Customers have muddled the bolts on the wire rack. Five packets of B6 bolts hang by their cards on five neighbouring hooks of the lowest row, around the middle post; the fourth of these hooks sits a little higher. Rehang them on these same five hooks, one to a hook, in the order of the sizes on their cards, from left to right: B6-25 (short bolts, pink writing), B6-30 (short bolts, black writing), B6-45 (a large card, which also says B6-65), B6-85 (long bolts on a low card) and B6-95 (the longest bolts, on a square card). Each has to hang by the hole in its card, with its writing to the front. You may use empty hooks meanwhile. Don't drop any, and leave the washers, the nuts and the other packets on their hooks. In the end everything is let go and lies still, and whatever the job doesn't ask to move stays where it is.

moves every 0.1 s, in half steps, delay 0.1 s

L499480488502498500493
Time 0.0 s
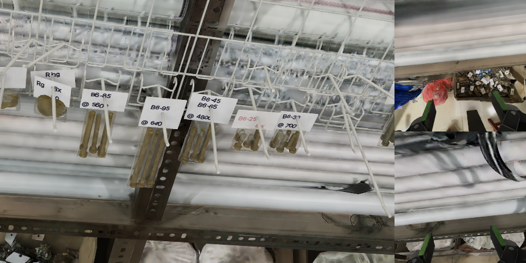C544 R661696430487557581599502515088e639662266 L429694397493588546599500515088e468651251

L499460474504496498493
L505430452508494499487
L513416441512492499493
L531412441514492502487
L545420445516492504493
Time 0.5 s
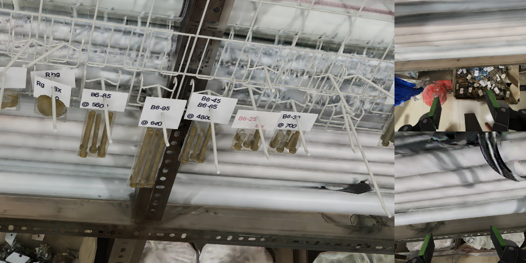C544 R661696430487557581599502515088e639662266 L431678387491584553598498520072e471662244

L565434457518494504487
L579442463522494505493
L579462477519496506487
L572478486515498506493
L565486493514500504495
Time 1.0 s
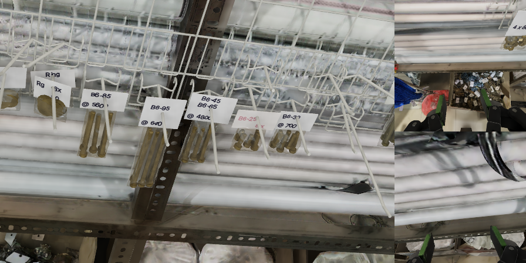C544 R661696430487557581599502515088e639662266 L450662377483573567597500524051e476684236

L541488497510500503500
L543494497512498503493
L556494500514500504492e473532487
L575492499517500508494e463540486
L547498497510500503500
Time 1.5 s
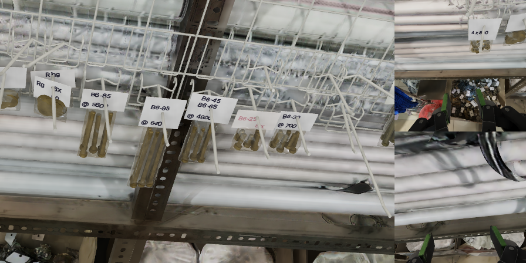C544 R661696430487557581599502515088e639662266 L465659376480563575597501525044e474693234

L542500505510500503500
L551496508513500506500e477514493
L574498504519500506500e465520492
L546504499512502503500
L542504503512500503500
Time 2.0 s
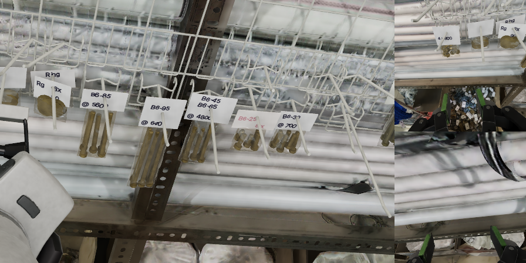C544 R661696430487557581599502515088e639662266 L479659377479553582597502524044e467697232

L553500510515498506500e472494497
L573502510519500508500e468492496
L546506505510502503500
L541506507510502501500
L553500512517500506500e488486501
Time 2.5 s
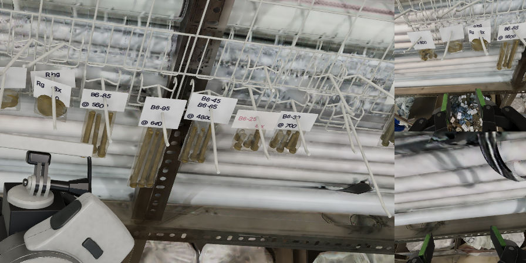C544 R661696430487557581599502515088e639662266 L491659379477542588597503524044e461697231

L573504514521500506500e488482501
L545506507512502503500
L541504507514502504500
L555502512522500505500e508490501
L570506518525500507500e518486504
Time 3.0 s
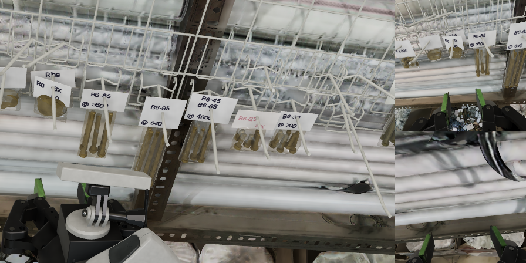C544 R661696430487557581599502515088e639662266 L505660381476528593597504523044e461695231

L568504518525502507500
L563500515526504505500
L549500514526500505500e536512504
L539498513522502503500e528502505
L535498508518504502500
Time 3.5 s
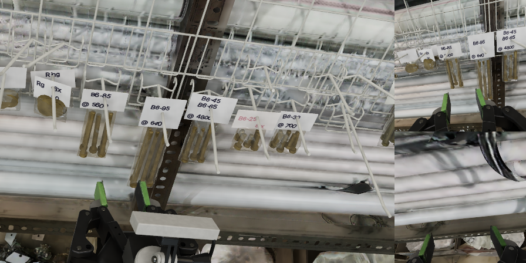C544 R661696430487557581599502515088e639662266 L520660385477505597597504523044e469697232

L527498507516502502500
L521496508516500502500e522508505
L515496508512500501500e508488503
L514498504510502499500
L512496501512502499500
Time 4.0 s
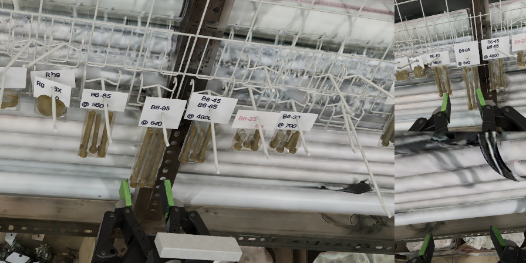C544 R661696430487557581599502515088e639662266 L527660387479492597598502522044e473698233

L512492503516502502500
L511492507516502502500e516508504
L513492508516502500500e512494503
L510498503508502499500
hold
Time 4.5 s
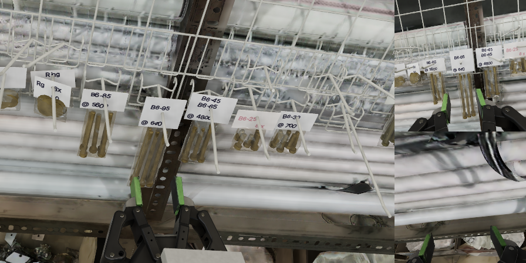C544 R661696430487557581599502515088e639662266 L530658388480479596598500520044e477701234

hold
hold
L497498522500506500500
L495496546500512502500
L490494567500514502500
L494492572500510500500e579478533
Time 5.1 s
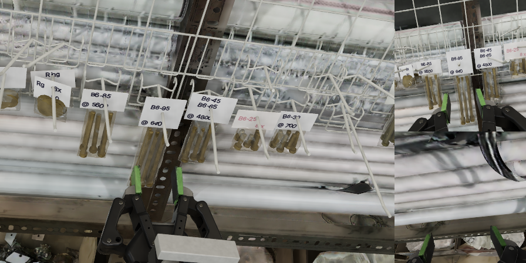C544 R661696430487557581599502515088e639662266 L529658396487480597599500513044e483700236

L497494558e571478532
L500500548
L501498522502502500460
L501500506502502500460
L500500496500500500460e492490497
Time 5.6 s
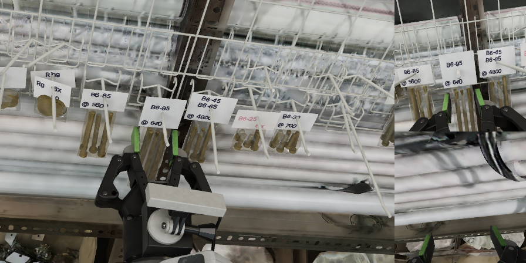C544 R661696430487557581599502515088e639662266 L528657406489479597599500511031e496697242

L500502496500500500469e489484495
L500498496500500500474
L502494496500500500475
L505494470500500500475
L506496446
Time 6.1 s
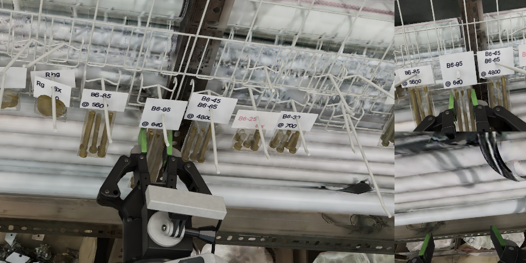C544 R661696430487557581599502515088e639662266 L529656404489479597599500511025e491696240

L506498426
L504500426e386466463
L504498432e392462474
L506496434
L504496450
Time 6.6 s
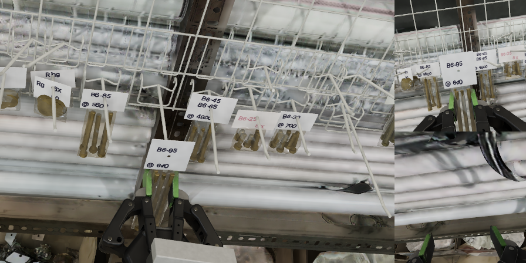C544 R661696430487557581599502515088e639662266 L531656386490480597599500510025e469691233

L504496450
L506498444e425472501
L506494446e425464503
L521498456500502500490
L537498474500504500490
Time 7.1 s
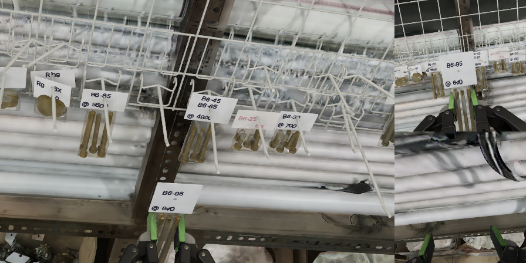C544 R661696430487557581599502515088e639662266 L533657374490480597599500510025e454687232

L561496491502504500490
L570498502500506500490e547462509
L571498512500508500490e551458512
L572496508502508498490
L570496506502508498490
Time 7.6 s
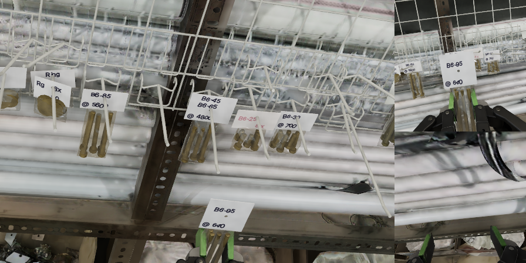C544 R661696430487557581599502515088e639662266 L550658373497481598600500503025e461681234

L574498506502508500490
L549496508
L548496505500504498490
L558498503502506498490
L574498504502508500490
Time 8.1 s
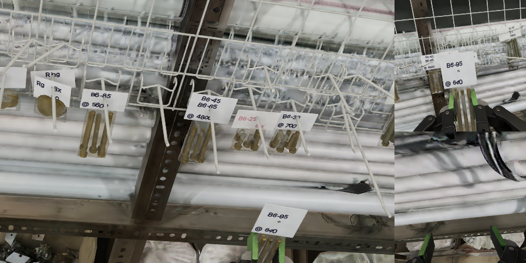C544 R661696430487557581599502515088e639662266 L564659374502481598600501498025e471679236

L551496510
L549496508500506498490
L558498501500508498490
L574498504500508500490
L551496510
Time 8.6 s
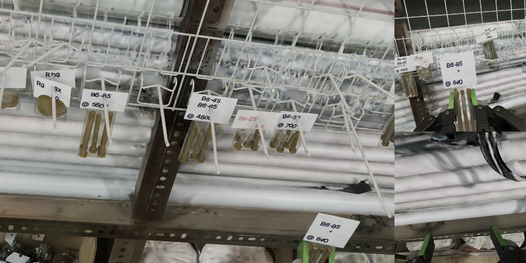C544 R661696430487557581599502515088e639662266 L582660375509481598600501491025e482678240

L541494509500504498490e533504512
L538494498500506498490e523508509
L540494499502506500490
L534494506
L526494505502502500490
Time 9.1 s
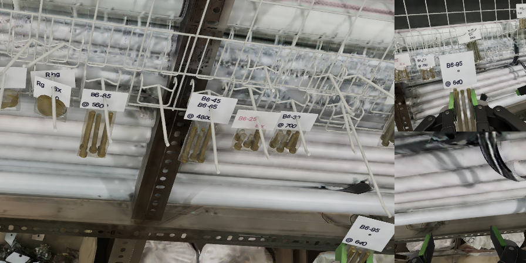C544 R661696430487557581599502515088e639662266 L592660377513482598599501487025e490678243

L522494501500504498490
L512494499
L508492503
L511492505
L515492506
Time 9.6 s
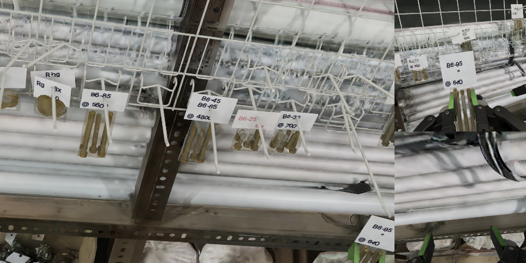C544 R661696430487557581599502515088e639662266 L595661377514482597599500485025e493678245

L515494508502502500490
L511494505
L506492503
L502490498
L500490498
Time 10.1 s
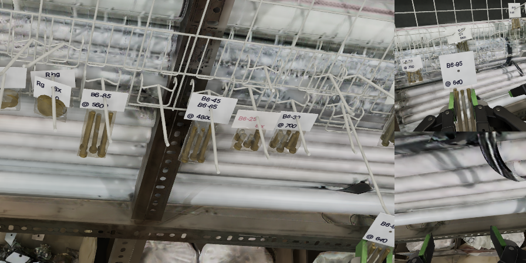C544 R661696430487557581599502515088e639662266 L597661379515482597599501485025e495678246

L500492498
L500492498
L500492498
L498492500
L500496500
hold
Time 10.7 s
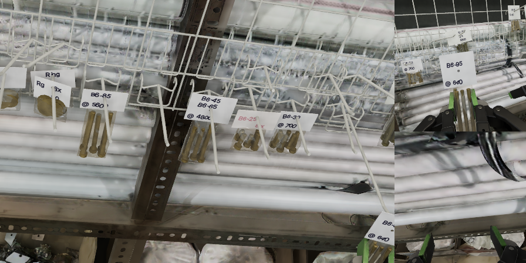C544 R661696430487557581599502515088e639662266 L597660379515481597599501485025e495678246

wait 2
L499496508
L498494514
L499494524
L501498528
L498500536
L498502536
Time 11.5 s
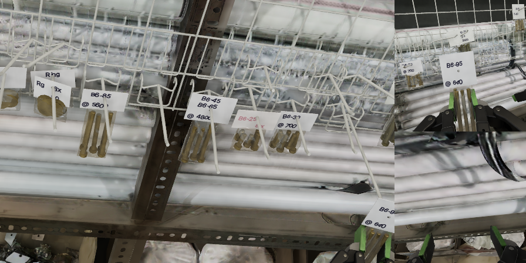C544 R661696430487557581599502515088e639662266 L597659385515482597599501485025e498678248

L497500528
L497500522
L498498518
L498500518
L498500516
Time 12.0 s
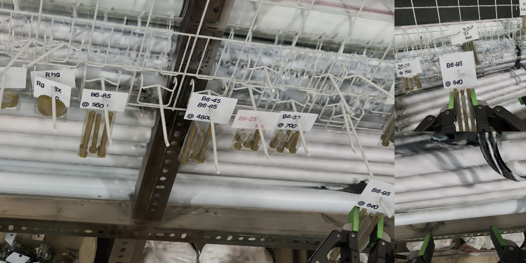C544 R661696430487557581599502515088e639662266 L596660391515482597599501485025e502679250

L499498512
L498498514
L498498516
L499500512
L500498504
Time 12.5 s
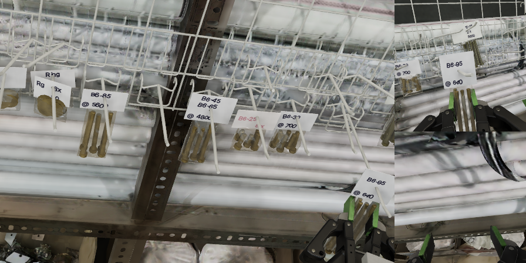C544 R661696430487557581599502515088e639662266 L595660395515482597599501485025e504679252

hold
hold
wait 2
L500502500500498500514
L500504500500498500513
L500504500500500500513
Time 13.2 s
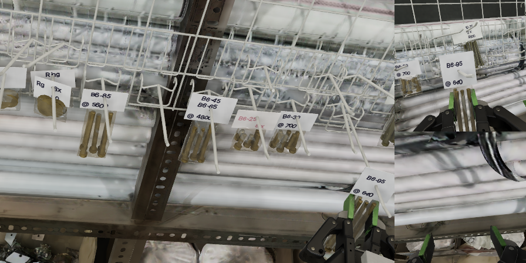C544 R661696430487557581599502515088e639662266 L595660395515481597599501485029e504679252

L502502500500500500506
L497506475
L494508449
L488508430500498500506
L484506432500496500506
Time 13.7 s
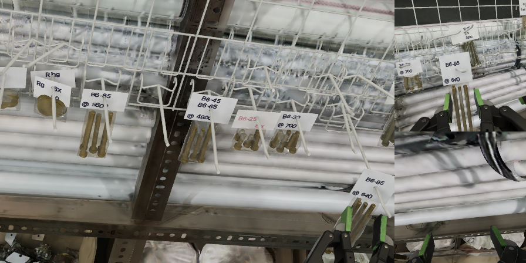C544 R661696430487557581599502515088e639662266 L595660386515480597599501485040e500680249

L468506464502488500506
L453506487502480500500
L438506499504474498500
L434502498506472499500e491524487
L454504499504482498500
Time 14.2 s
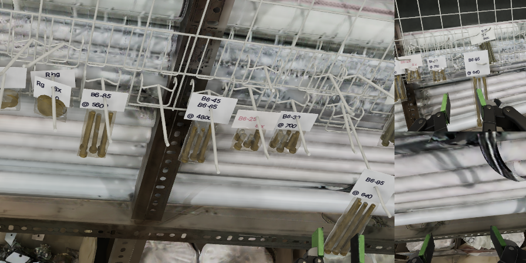C544 R661696430487557581599502515088e639662266 L581660381497476597600500503045e493681244

L465504522502488500500
L460498548500486500500
L471496541500490500500
L493496541
L495494542
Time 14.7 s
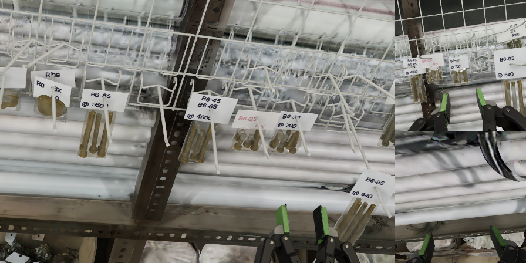C544 R661696430487557581599502515088e639662266 L574659388488474596599500512045e496684245

L490494555
L498498536
L501498522
L498498520
L495498528
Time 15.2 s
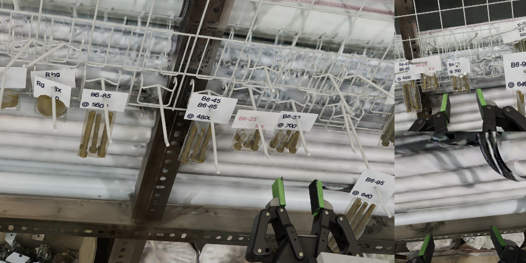C544 R661696430487557581599502515088e639662266 L573657398488474596599500512045e501683249

L499500526
L500500516
L501500512
L498500516
L500500516
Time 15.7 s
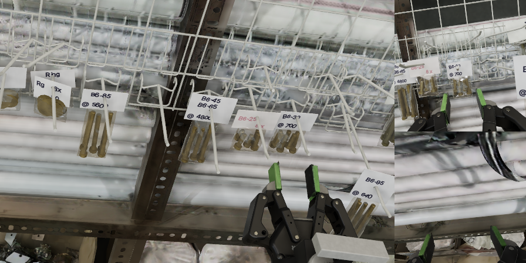C544 R661696430487557581599502515088e639662266 L572657402489474596599500512045e504683251

L500500516
L501500508
hold
hold
hold
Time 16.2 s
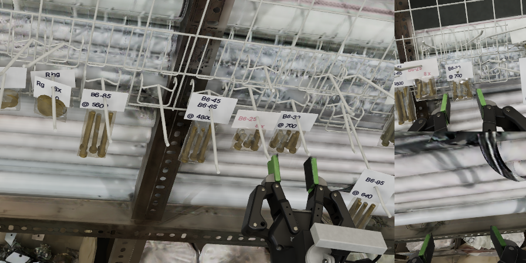C544 R661696430487557581599502515088e639662266 L572656404489474596599500512045e507683253

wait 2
L497502522500498500500
L495500544500496502500
L495500558
L500500552
L499500524500502500460
L502498502500502500460
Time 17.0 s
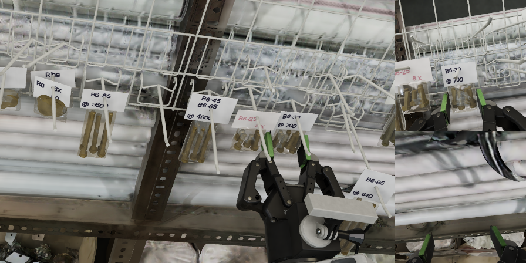C544 R661696430487557581599502515088e639662266 L570657415487474596599501513044e512683258

L503498494500500500460
L498498498500500500465
L496496500500500500466
L496492498500500500466
L501494472
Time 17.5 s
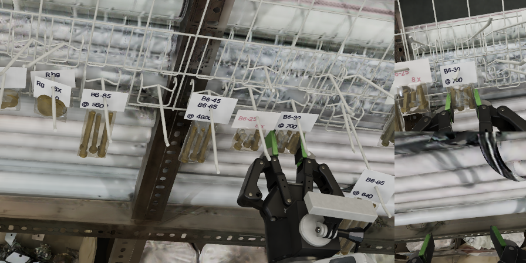C544 R661696430487557581599502515088e639662266 L570656415488474596599501513034e511683257

L506498450
L504500430
L502502432
L503500438
L505500440
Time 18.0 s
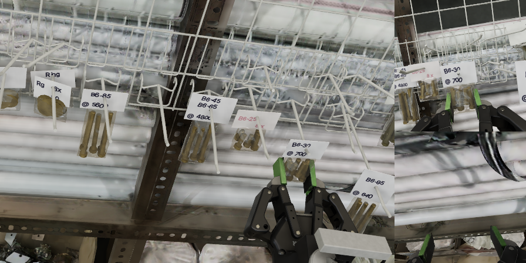C544 R661696430487557581599502515088e639662266 L572655399488474596599501513034e502682249

L504500434
L502502430
L499502456
L481504472
L464502480
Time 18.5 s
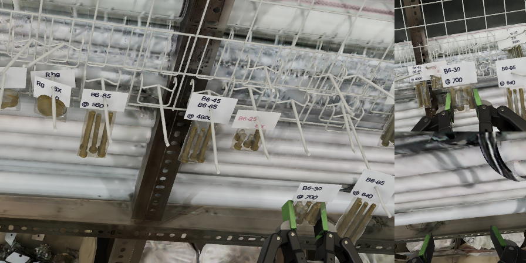C544 R661696430487557581599502515088e639662266 L572655386488474596599501513034e492682243

L442500475
L430498478498502500490
L432500492
L438500495
L435498490
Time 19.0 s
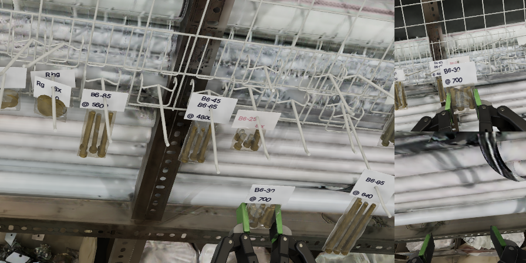C544 R661696430487557581599502515088e639662266 L558655382488476596599501513034e480683238

L429500488500502500490
L429498488
L429498490498504500490e427496488
L434498492e430494492
L445500504
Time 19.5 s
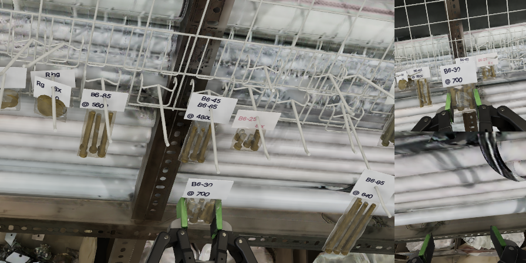C544 R661696430487557581599502515088e639662266 L540655380489476596599500511034e466685234

L458500513
L472496517
L486498518e502480504
L494498519e503470508
L497500522
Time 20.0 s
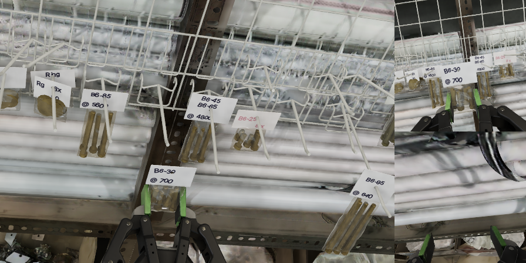C544 R661696430487557581599502515088e639662266 L531656384490476597599501511034e461684233

L498496518
L500496514
L498496514e509484505
L498496514e505478507
L498498514
